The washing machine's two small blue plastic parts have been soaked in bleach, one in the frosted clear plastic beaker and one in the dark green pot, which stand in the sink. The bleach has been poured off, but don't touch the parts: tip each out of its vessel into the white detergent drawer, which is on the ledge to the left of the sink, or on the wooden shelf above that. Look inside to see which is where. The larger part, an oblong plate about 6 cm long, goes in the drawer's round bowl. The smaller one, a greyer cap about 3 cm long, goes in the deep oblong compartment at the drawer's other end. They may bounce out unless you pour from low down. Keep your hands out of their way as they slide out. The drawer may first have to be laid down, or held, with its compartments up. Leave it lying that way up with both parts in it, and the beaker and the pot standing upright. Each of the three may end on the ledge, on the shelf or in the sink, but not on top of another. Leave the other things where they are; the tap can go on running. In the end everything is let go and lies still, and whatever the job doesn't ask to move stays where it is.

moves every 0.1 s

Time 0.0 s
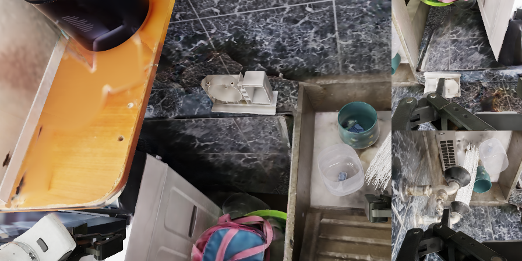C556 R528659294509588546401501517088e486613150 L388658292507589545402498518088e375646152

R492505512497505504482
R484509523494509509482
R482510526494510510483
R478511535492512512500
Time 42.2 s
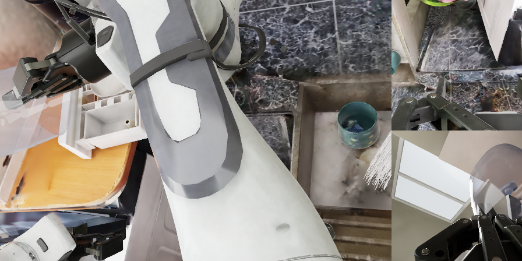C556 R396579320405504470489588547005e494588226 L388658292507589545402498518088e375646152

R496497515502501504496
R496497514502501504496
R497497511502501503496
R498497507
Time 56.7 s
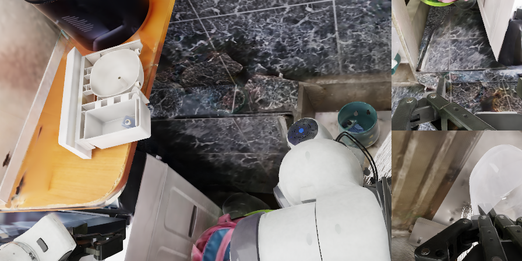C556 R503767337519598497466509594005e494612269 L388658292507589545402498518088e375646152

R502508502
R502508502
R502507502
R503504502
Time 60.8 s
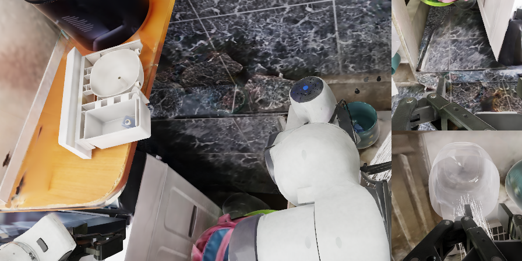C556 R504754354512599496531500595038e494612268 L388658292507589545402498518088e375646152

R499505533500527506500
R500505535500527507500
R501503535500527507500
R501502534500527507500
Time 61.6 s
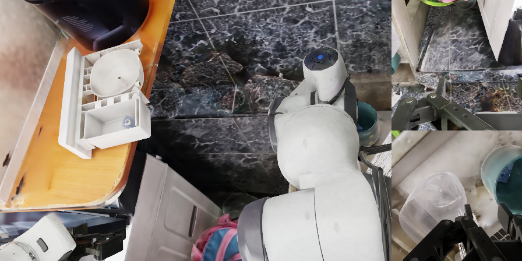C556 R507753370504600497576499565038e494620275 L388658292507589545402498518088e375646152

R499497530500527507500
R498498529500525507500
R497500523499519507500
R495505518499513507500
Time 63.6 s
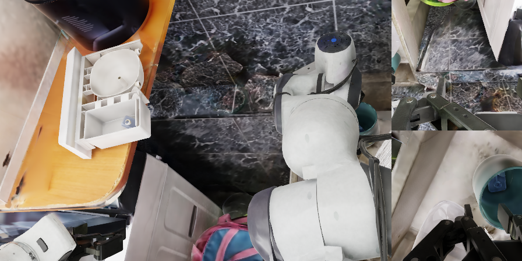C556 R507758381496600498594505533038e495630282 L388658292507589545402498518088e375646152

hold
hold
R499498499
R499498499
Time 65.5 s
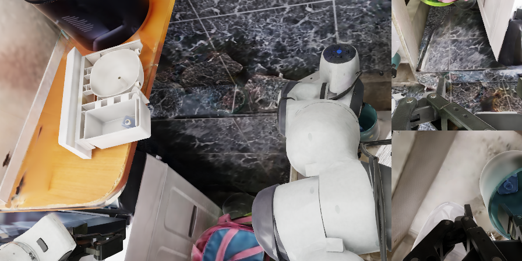C556 R506767379493600496594508534038e495635284 L388658292507589545402498518088e375646152

R504515507502500497500
R503516507502500497500
R503516507502500497500
R503517507502500497500
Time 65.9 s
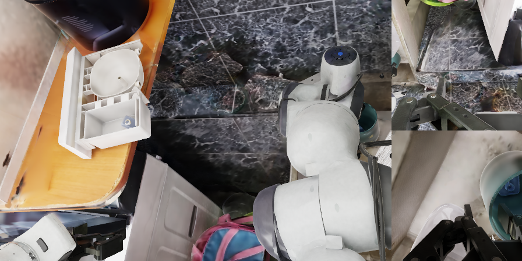C556 R506770379492600496594508534038e495637285 L388658292507589545402498518088e375646152

R503515507502500497500
R503512506502500497500
R503509506502500497500
R503507506502500497500
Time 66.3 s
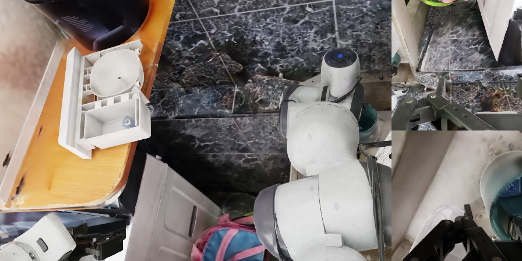C556 R506772379493600496594508534038e495638285 L388658292507589545402498518088e375646152

R503506506502500497500
R503506506502500497500
R502506505502500497500
R501505503
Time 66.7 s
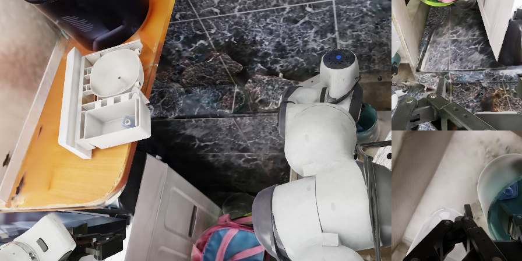C556 R507773380495600498594506534038e494639286 L388658292507589545402498518088e375646152

R501504502
hold
hold
R501498500
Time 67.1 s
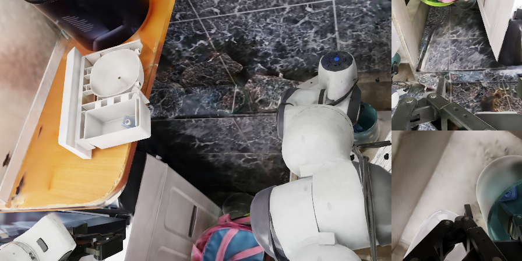C556 R507774381496600498594504534038e493640286 L388658292507589545402498518088e375646152

R500498499
hold
R499499498
R499499498
R499499498
R499499498
R499499498
R499499498500500501462
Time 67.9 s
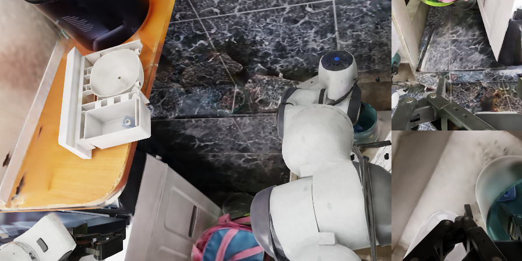C556 R507774381496600498594504534037e493640286 L388658292507589545402498518088e375646152

R499499498500500501462
R499499498500500501464
R499499498500500501482
R499499498500500501495
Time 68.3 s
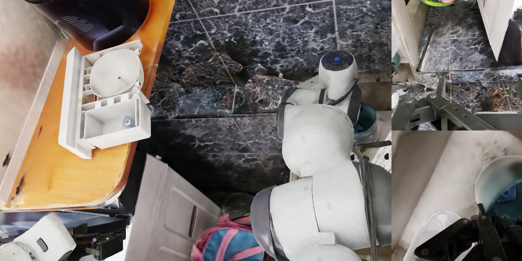C556 R507774381496600498594505534005e493640286 L388658292507589545402498518088e375646152

R499499498500500501495
R499499498500500501495
R499499498
R499499498
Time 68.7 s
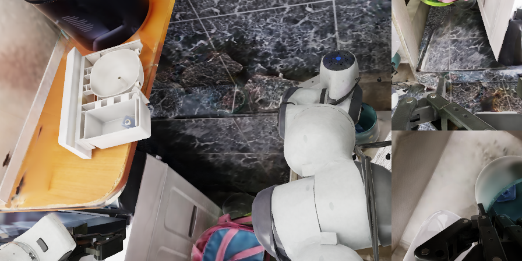C556 R507774381495600499594505533005e494640286 L388658292507589545402498518088e375646152

R499499498
R498499498
R498487498
R498474498
R499456499
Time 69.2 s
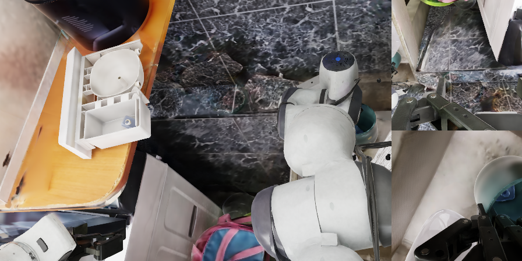C556 R506772380494600498594506533005e494638285 L388658292507589545402498518088e375646152

R500439501
R498422500499499501495
R497412499499498501495
R494408495499498502495
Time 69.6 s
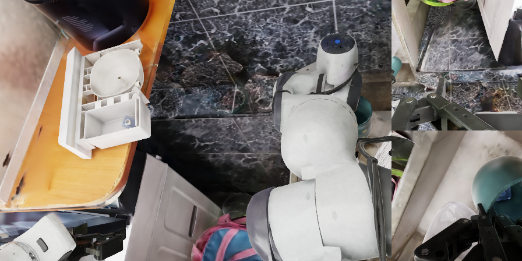C556 R503755380490599498594510533005e495628280 L388658292507589545402498518088e375646152

R492409493500498503495
R488412490500497505495
R484415488500497506495
R478418488500497509495
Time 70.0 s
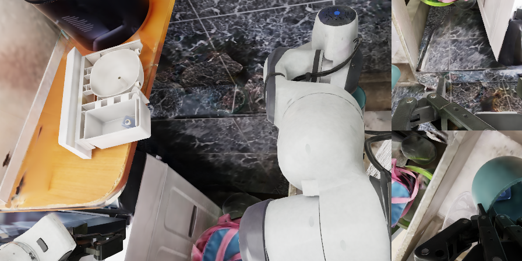C556 R498731377483599497593517534005e495615272 L388658292507589545402498518088e375646152

R473419488500497511495
R471420489501497513495
R472420490501496513495
R474419490502496514495
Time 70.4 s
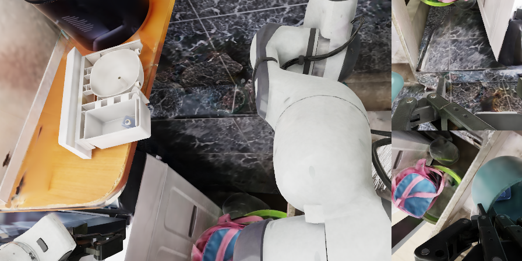C556 R488710373471596495589529536005e496607263 L388658292507589545402498518088e375646152

R475419491502497514495
R476418492502497514495
R476417492502497514495
R476416494503497514495
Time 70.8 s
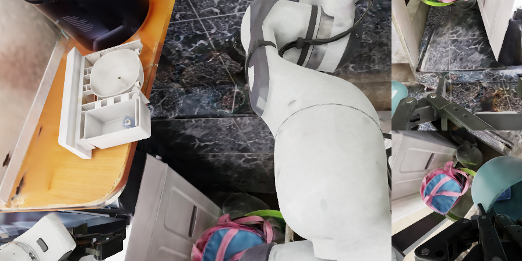C556 R479690368458590494583541537005e498600255 L388658292507589545402498518088e375646152

R477415496504497514495
R478414498504498514495
R478414498504498515495
R479413498505498515495
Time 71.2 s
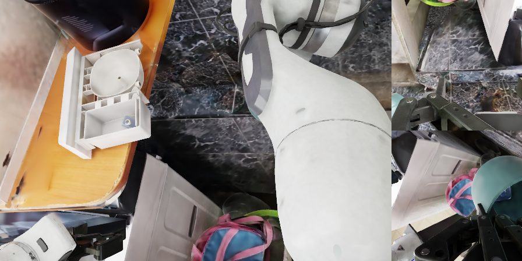C556 R470668364445583495575552540005e499596248 L388658292507589545402498518088e375646152

R480413499505498515495
R482412499506498514495
R483411499506499514495
R484410499506499514495
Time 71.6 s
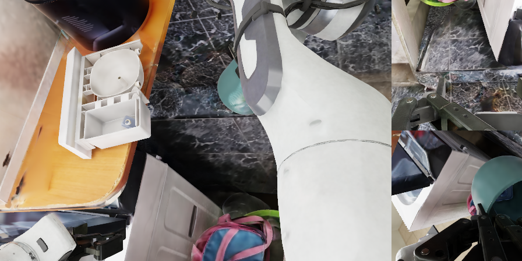C556 R463646361433574497566561544005e500594243 L388658292507589545402498518088e375646152

R485409498506500515495
R488408499507501515495
R491407499508502515495
R494407500509502515495
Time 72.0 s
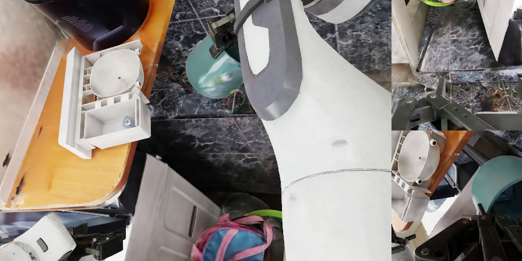C556 R457623358423563501556567549005e501592239 L388658292507589545402498518088e375646152

R496406499510502515495
R492407499510502516495
R488408499510501517495
R475414498507499519495
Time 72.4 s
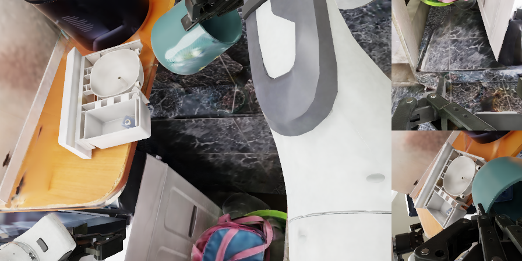C556 R453600356413549507545570556005e501590235 L388658292507589545402498518088e375646152

R465419497505497520495
R460434497502495519495
R459447499501495517495
R460456500499495516495
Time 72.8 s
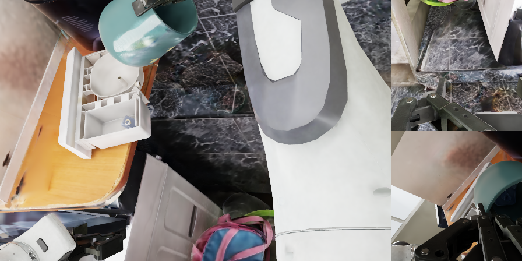C556 R441584353406533504528575559005e500590234 L388658292507589545402498518088e375646152

R472466504499496512495
R470471506498496511495
R466473508497496512495
R459472508497495514495
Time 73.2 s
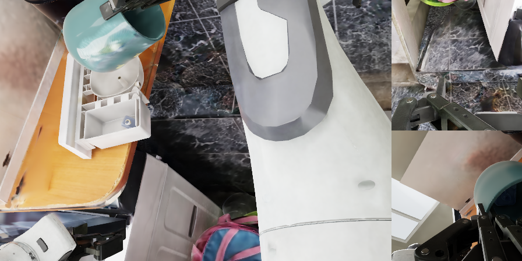C556 R431580350403523497517579559005e499590235 L388658292507589545402498518088e375646152

R467475510497496512495
R465477510497496511495
R464478510496496512495
R458476510495495513495
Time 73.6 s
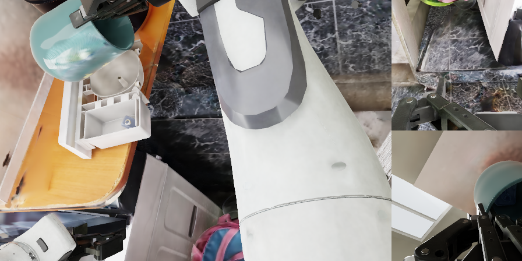C556 R419578348401513490506582557005e497591238 L388658292507589545402498518088e375646152

R468478511496497511495
R466480511496496511495
R466480511496495511495
R469479511496496511495
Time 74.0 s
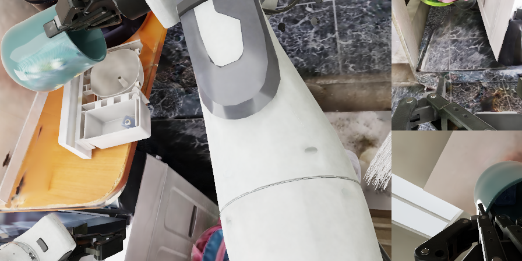C556 R409577347401506485497585553005e495592240 L388658292507589545402498518088e375646152

R469481512496496510495
R472481513497496509495
R476481513498497509495
R482480514499497508495
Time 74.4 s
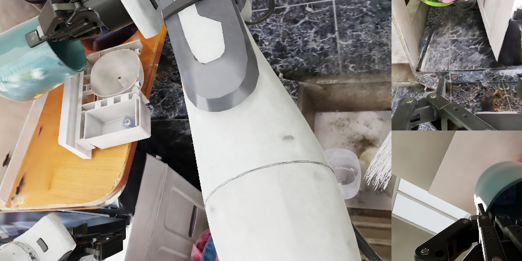C556 R399578346402498480488587549005e493594244 L388658292507589545402498518088e375646152

R487483514499498507495
R491485514500499506495
R493486514500500506495
R494487514501500506495
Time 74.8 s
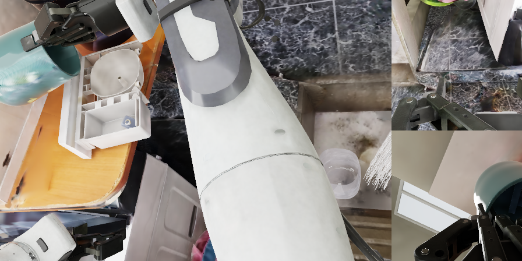C556 R396580346403496478486587546005e492595246 L388658292507589545402498518088e375646152

R494487513501500506495
R494488513501500506495
R494489512502500506495
R496487512502500506495
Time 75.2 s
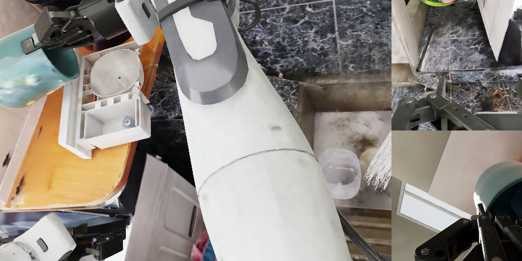C556 R395581346403495477484588545005e491596247 L388658292507589545402498518088e375646152

R498486512502501506495
R499484512502501505495
R500483512503501505495
R500483511503501505495
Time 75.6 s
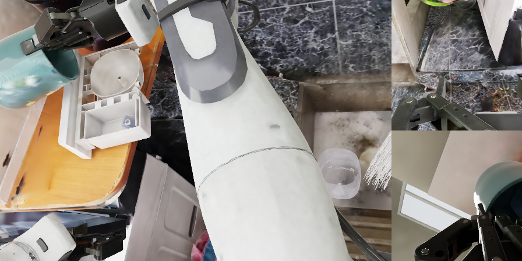C556 R394581346403494477484588545005e491596247 L388658292507589545402498518088e375646152

R500483511503501505495
R500485511502501504495
R500488509502500503495
R500490506
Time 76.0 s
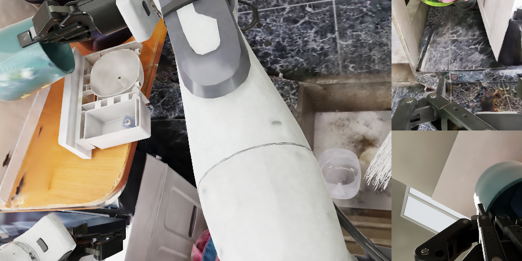C556 R394579349403490478481587546005e491597249 L388658292507589545402498518088e375646152

R500493503
R500495500
R500497498
R501499497
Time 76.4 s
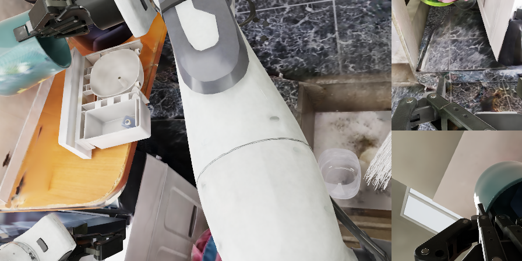C556 R394577350403490477480586547005e490598250 L388658292507589545402498518088e375646152

R502500497
R502501497
R502501497
R501501497
R501501498
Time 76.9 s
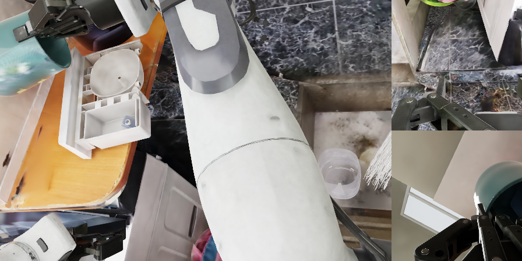C556 R394577349403490477480586547005e490598250 L388658292507589545402498518088e375646152

R501501498
hold
hold
hold
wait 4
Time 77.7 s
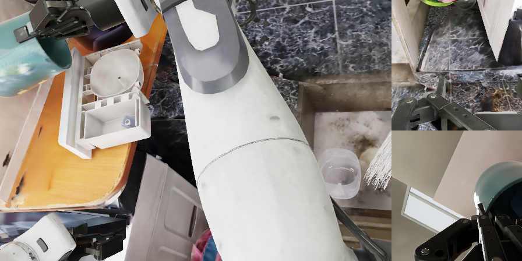C556 R394578349403490477480586547005e490598250 L388658292507589545402498518088e375646152

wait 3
R503501501499503503495
R505503504498506507495
R507506506498508510495
R508510508499509512495
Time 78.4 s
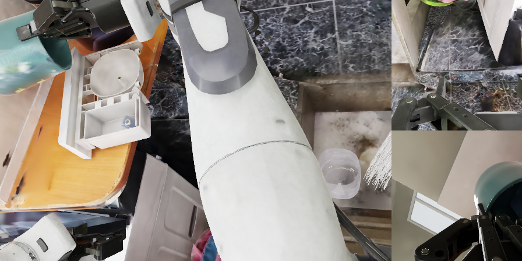C556 R395578350404483480475587544005e491596248 L388658292507589545402498518088e375646152

R510514506499508514495
R511517505499506515495
R512518503499504515495
R512517501500503515495
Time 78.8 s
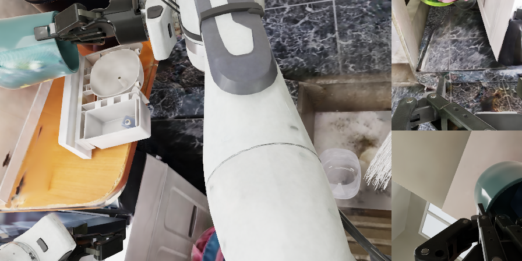C556 R398582352406470486467585542005e492595246 L388658292507589545402498518088e375646152

R512516499500502516495
R512515499501501516495
R511515498501501516495
R511515499501501516495
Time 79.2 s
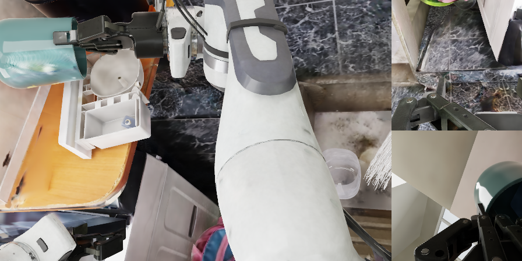C556 R404587353412454489454580539005e493595246 L388658292507589545402498518088e375646152

R510514501500501517495
R510513503500500517495
R509510503500500518495
R509507504501500518495
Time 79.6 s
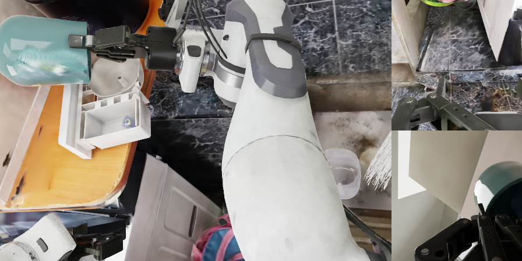C556 R408590353420440491442573537005e493596248 L388658292507589545402498518088e375646152

R509503504501500517495
R510501503501500517495
R510498503501500516495
R509498502501501515495
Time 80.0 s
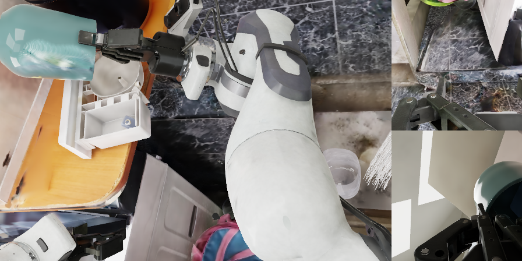C556 R412590354430429493431564535005e493598251 L388658292507589545402498518088e375646152

R507498502501501513495
R506498501501501512495
R505498500502500511495
R505498500502500511495
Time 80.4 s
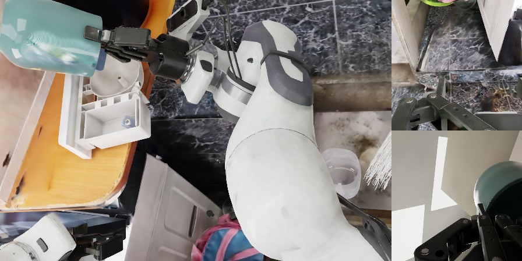C556 R415589355438421495425557534005e492599253 L388658292507589545402498518088e375646152

R503499500502500509495
R500501501502500506495
R497502500502501504495
R496501500503501503495
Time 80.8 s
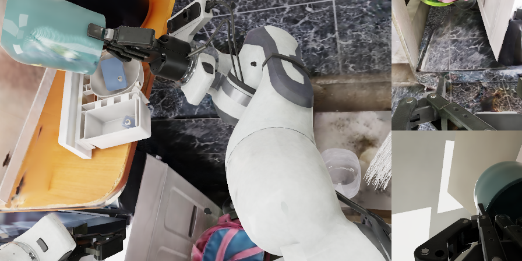C556 R416589355442419496422554533005e492600254 L388658292507589545402498518088e375646152

R496501499503501503495
R496501498503500502495
R496501499502500502495
R497501501
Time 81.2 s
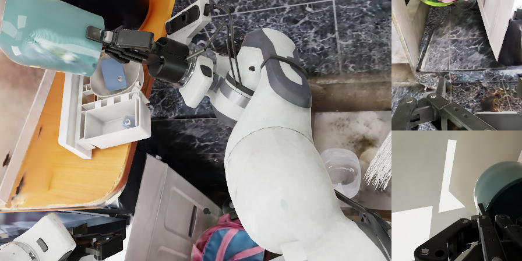C556 R416590355444418495422552535005e492600254 L388658292507589545402498518088e375646152

R498500502
R499498502
R500497502
R500498501
